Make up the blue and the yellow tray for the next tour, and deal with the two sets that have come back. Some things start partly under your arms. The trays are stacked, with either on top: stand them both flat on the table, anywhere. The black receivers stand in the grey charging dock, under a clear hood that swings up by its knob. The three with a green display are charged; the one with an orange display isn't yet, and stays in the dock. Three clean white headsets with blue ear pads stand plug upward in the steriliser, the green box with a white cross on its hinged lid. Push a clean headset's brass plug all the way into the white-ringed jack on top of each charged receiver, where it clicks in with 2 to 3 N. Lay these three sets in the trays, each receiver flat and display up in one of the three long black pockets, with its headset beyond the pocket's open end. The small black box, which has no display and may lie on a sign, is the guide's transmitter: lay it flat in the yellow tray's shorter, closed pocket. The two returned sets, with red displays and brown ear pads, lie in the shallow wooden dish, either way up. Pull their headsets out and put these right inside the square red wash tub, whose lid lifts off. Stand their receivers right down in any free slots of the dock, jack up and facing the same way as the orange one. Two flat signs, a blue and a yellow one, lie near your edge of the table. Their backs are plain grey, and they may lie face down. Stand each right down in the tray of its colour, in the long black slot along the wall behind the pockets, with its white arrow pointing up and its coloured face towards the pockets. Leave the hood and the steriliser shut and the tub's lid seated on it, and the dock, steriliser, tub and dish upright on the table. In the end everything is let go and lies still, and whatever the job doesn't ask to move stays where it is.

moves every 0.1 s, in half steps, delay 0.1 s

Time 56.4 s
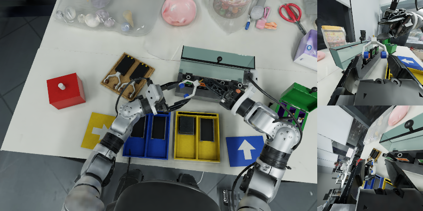C570 R537633311437526573556581519045e564635243 L524646313593491534534498406054e460644254

R492492503509524466500 L457500521453502500490
R489494510508526464500 L460498517453502498490
R486504510506526463500 L459498511453504496490
R484512511506526463500 L457496509453504496490
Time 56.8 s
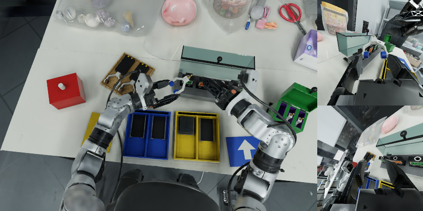C570 R535631312452533582572568515045e561638242 L517648315594503534534472410054e455641256

R488526512506526461500 L456492505455504495490
R488534512506528461500 L458490501454502493490
R488542512507528458500 L457488497454502491490
R488544512508528460500 L458482493454502489490
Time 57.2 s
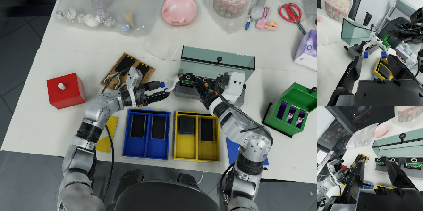C570 R531635314472537588586550506045e555641242 L510649315595512530531448420054e450638258

R490550512507528458500 L458476491453504487490
R486550510508526460500 L458474489453504485490
R486556510509526458500 L457468487454504481490
R484558511510526460500 L459466486456502481490
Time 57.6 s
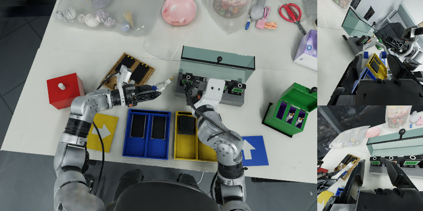C570 R528643316494537593595530494045e549645239 L503648312596515523527427437054e447634259

R491542508505520471500 L472470492471500484490
R491534506506516475500 L476468492477500485490
R494534503504514477500 L477468494479500485490
R490536504506514477500 L473470494479500485490
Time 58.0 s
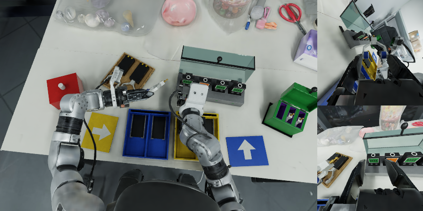C570 R526651318510534594598514485045e545646238 L499645309597512519520415452054e444632260

R494530501505512479500 L479474495484500486490
R498518500504508487500 L481472497486500486490
R500508498501504494500 L481472497488500488490
R500504498 L482474499488498488490
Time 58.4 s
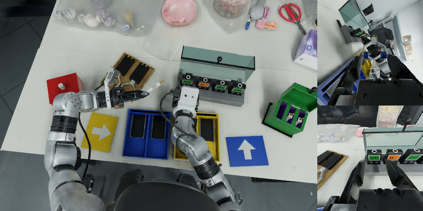C570 R526655319518530594598506479045e543647238 L496643307598509516515409462054e443630260

R497502496 L484474499488498488490
R499502496 L482474499488498488490
R499502496 L480478499488498488490
L484480503492498491490
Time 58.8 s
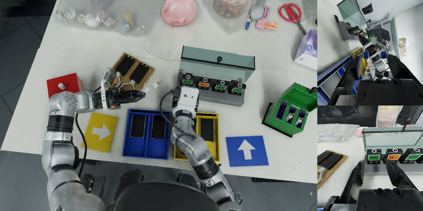C570 R526655319519531593598505479045e543647238 L494641305599506515510405469054e442629260

L490480504497498492490
L493482505
L493484507
L493486509
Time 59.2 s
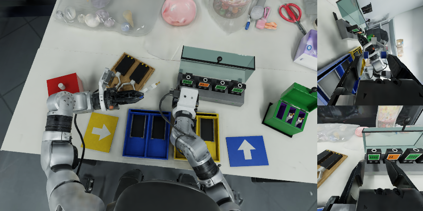C570 R526655318519530593598505479045e542647237 L493640304599504514508404472054e442629260

L493486509
L495488507
L496492503
L498496502
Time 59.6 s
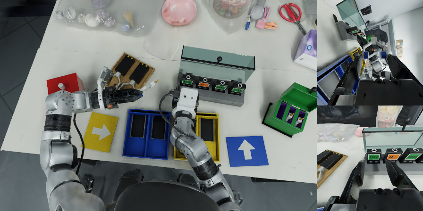C570 R525655318519530593598505479045e542647237 L492639305599503515507404472054e442628260

hold
hold
hold
hold
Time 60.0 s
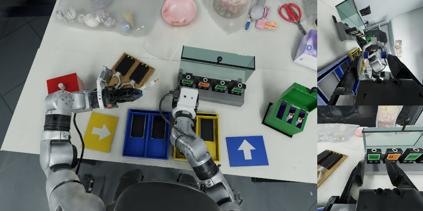C570 R525655318519530593598505479045e542647237 L492638305599502516507404472054e441628260

R502508512
R503514520502498500500
R504518526
R505510517
R507506515
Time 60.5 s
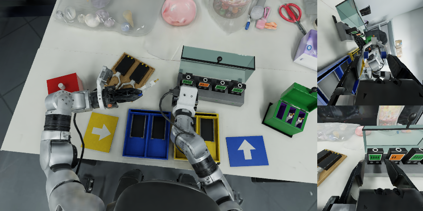C570 R526658321518530594598505480045e542646239 L492638305599502516507404472054e441628260

R505502515
R505502519
R507504519
R507504519
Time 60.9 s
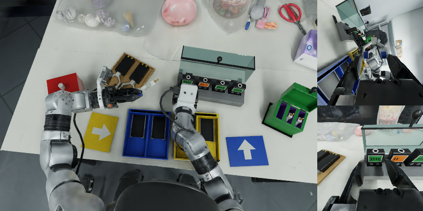C570 R526659323518530594598504480045e542646240 L492638305599502516507404472054e441628260

R505502517
R504498512
R503498506
R503496504
